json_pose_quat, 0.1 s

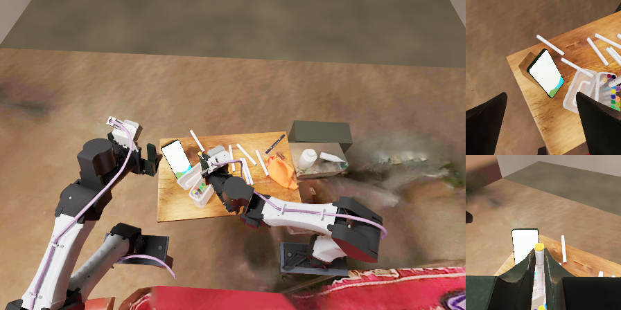R 239 81 265, 81 58 6, 58 -81 -4, 9. L 240 243 278, 87 -27 -42, -30 -95 1, 83. Camera -116 -26 954, 47 2 -88, 5 -100 1
{"right": {"position": [0.239, 0.081, 0.265], "rotation": [0.236, -0.657, -0.197, -0.688], "gripper": 0.009}, "left": {"position": [0.240, 0.243, 0.278], "rotation": [0.085, 0.833, -0.125, 0.533], "gripper": 0.083}}

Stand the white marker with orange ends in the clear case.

{"right": {"position": [0.236, 0.079, 0.260], "rotation": [0.239, -0.657, -0.193, -0.689], "gripper": 0.000}, "left": {"position": [0.238, 0.243, 0.284], "rotation": [0.085, 0.828, -0.129, 0.539], "gripper": 0.084}}
